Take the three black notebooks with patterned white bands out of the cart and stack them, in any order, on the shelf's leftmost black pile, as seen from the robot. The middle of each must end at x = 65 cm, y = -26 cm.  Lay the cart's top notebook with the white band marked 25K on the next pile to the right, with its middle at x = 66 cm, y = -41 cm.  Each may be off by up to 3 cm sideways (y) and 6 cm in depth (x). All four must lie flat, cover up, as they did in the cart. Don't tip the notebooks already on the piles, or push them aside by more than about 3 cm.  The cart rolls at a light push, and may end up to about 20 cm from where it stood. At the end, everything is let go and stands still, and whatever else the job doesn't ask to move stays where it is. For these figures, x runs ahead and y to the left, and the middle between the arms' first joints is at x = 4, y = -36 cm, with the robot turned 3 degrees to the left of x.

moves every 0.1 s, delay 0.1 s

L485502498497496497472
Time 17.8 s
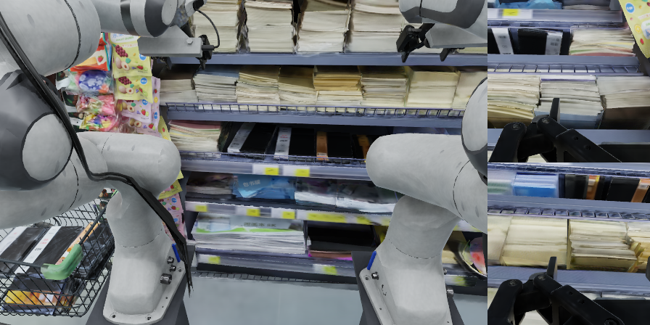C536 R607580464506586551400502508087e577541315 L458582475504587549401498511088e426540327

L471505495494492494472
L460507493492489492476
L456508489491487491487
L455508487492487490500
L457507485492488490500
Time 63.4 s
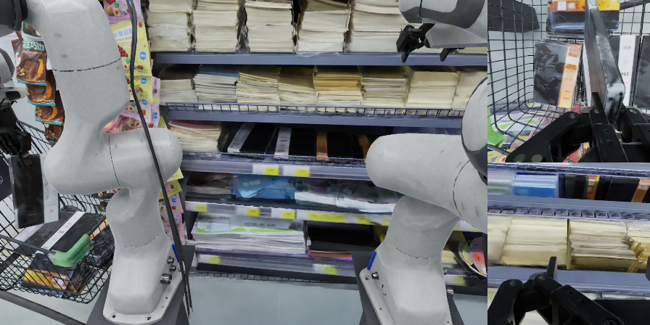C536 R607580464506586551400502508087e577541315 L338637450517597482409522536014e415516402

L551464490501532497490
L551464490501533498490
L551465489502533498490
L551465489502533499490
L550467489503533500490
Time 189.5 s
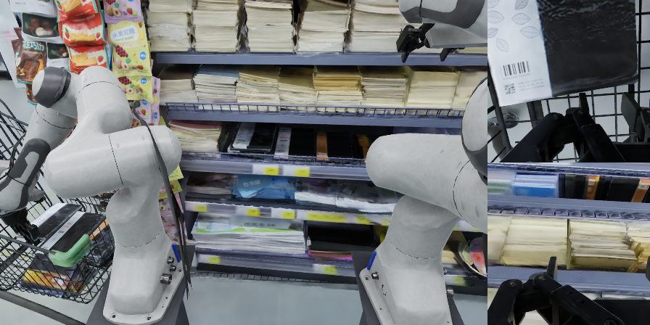C536 R607580464506586551400502508087e577541315 L301728458506600502590496456039e389590457

L512487526511502507500
L512488525512503507500
L512488525512503507500
L512488525512503507500
L511488525511503507500
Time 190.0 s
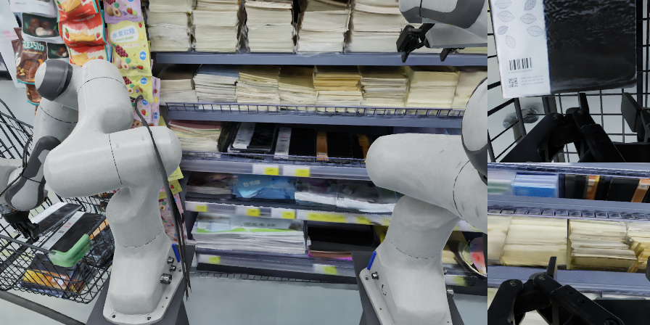C536 R607580464506586551400502508087e577541315 L300726460493599509589511457039e392585458

L512488525511501507500
L513489525511500507500e503477497
L515489524513493505500e501477496
L517489523514487503500
L516489520517482500500
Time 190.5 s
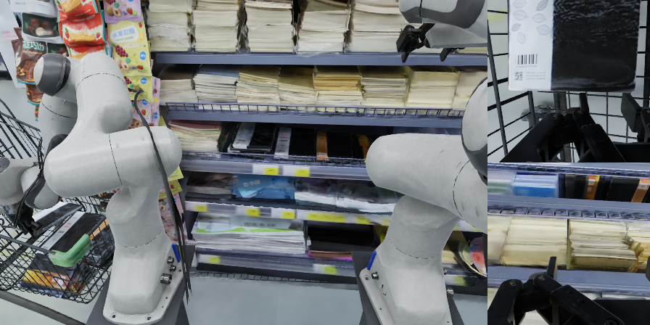C536 R607580464506586551400502508087e577541315 L300723461480597516591524466039e393580458

L514489517518480498500
L507489515517482498519
L500488513514485498519
L495488512511488498516
L493489510509490498506
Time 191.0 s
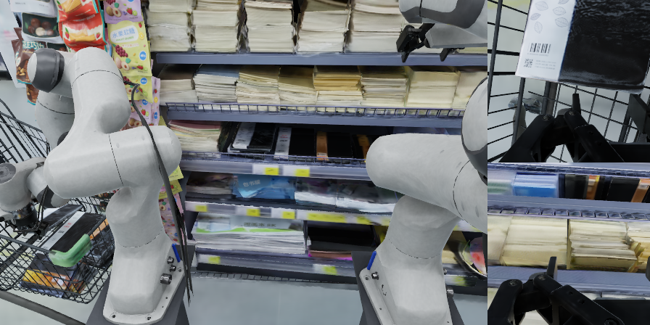C536 R607580464506586551400502508087e577541315 L303722459476595522596526489058e391576456

L493491509508491498500
L491493509511491499514
L490494509514490500514
L488494509517489500511
L489494511516493500500
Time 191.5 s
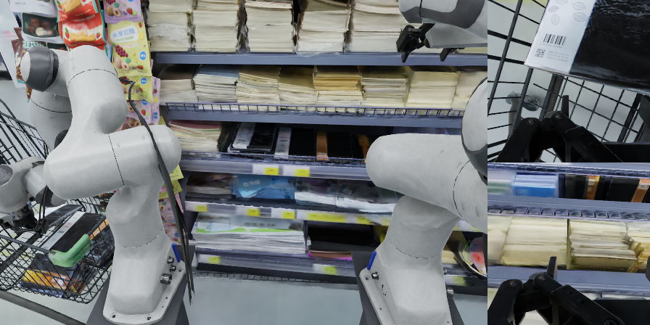C536 R607580464506586551400502508087e577541315 L301720458474593526596526504072e389575454

L491494511513496500500
L493493512509499501500
L494493512507500501500
L495494511506501501500
L495495511506501501500
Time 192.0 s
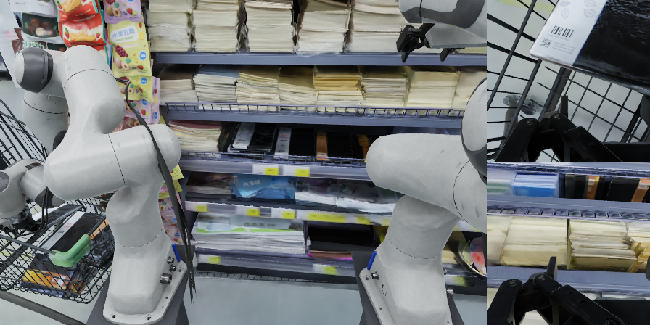C536 R607580464506586551400502508087e577541315 L299720459473591531596525510072e387574452

L496495510505501501500
L497496510505501501500
L498497507503501500500
L497499500
L495501490
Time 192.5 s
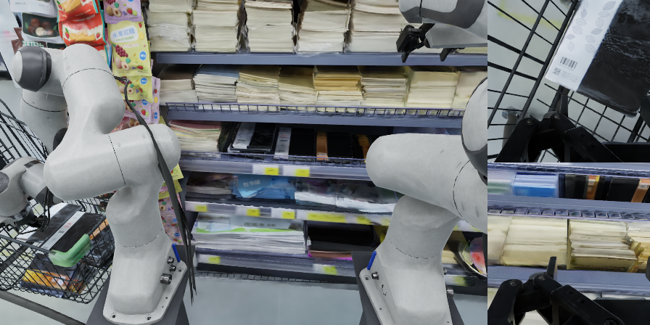C536 R607580464506586551400502508087e577541315 L300718465473589538596524511072e387573452

L495503486
L496504487
L498504490
L500504494
L502504497
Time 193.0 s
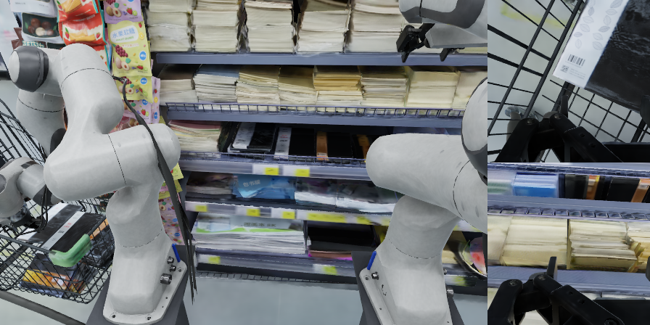C536 R607580464506586551400502508087e577541315 L298718462473589537596525511072e386572451

L502504498
L501503498
L501502499
hold
hold
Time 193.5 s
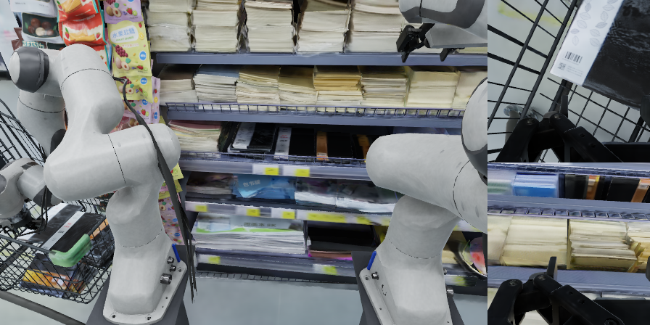C536 R607580464506586551400502508087e577541315 L299719461473589536596525510072e386573451

hold
L498500499
L498500499
hold
hold
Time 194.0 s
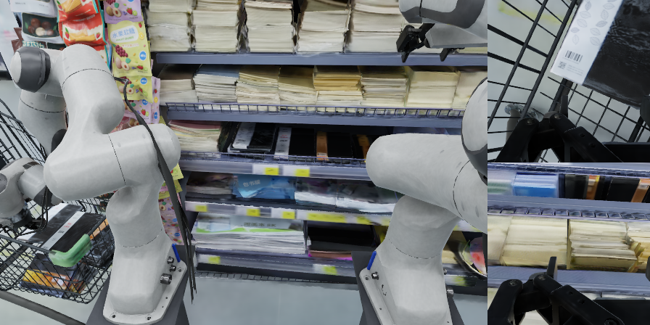C536 R607580464506586551400502508087e577541315 L299719461473590535596525510072e386573452

hold
hold
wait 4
L500504498496507497500
L501508495492513494500
L500511493489517491500
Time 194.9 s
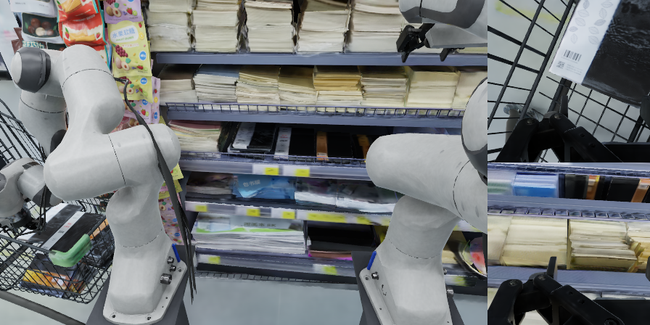C536 R607580464506586551400502508087e577541315 L299720461477592533597523504072e386574452

L500513493488519490500
L500515493488519489500
L501516492488520489500
L502517492488520488495
L502517492487520488495
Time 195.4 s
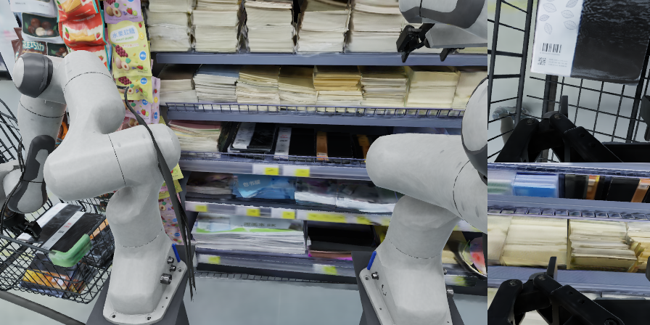C536 R607580464506586551400502508087e577541315 L299724457496598519597508475071e385580452

L502517493487520488500
L502517493486520488500
L502519496490514490500
L501522499493508493500
L501521501496504495500
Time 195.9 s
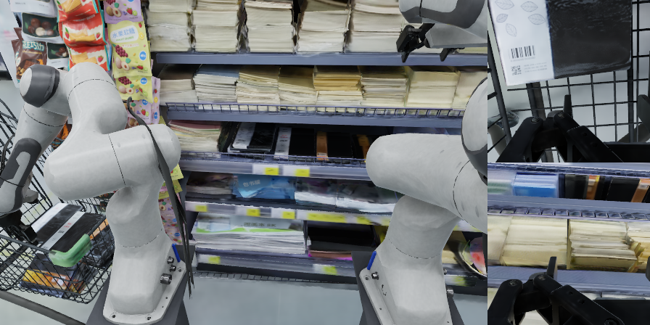C536 R607580464506586551400502508087e577541315 L299729455510599502589492455067e384589453

L502519501498502496500
L502514502499501497500
L502510503500500497500
L502506503500500497500
L503504503500499497500
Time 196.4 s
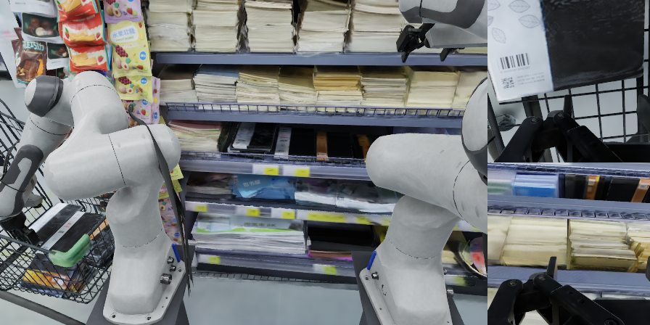C536 R607580464506586551400502508087e577541315 L300735456511599498588489454067e384595453

L503502506501500497500e494500496
L504501508501501497500e494498496
L504500508502501497500
L504501510503501497500
L503501511503502497500
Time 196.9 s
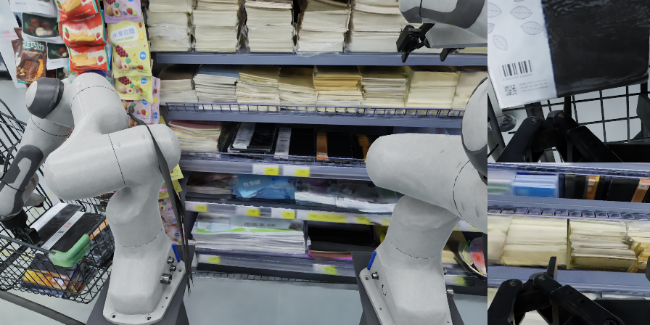C536 R607580464506586551400502508087e577541315 L299735457511599496587488453067e384596453

L503501510503501497500
L503501511504502497500
L504501513504502497500
L505501512504502497500
L506501512504501496500
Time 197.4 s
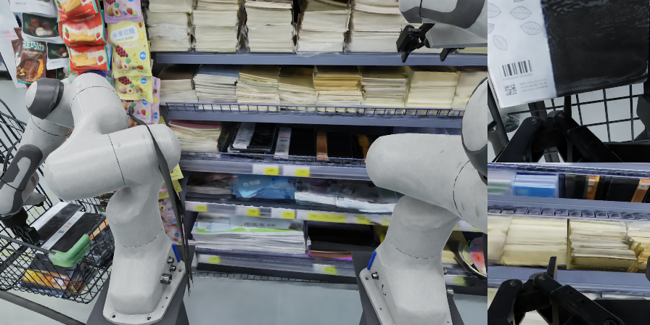C536 R607580464506586551400502508087e577541315 L299735458511599496586488451067e384596453

L506501511504501496500
L507502511504501496500
L507502511504501496500
L508502510504500496500
L508502510504500496500
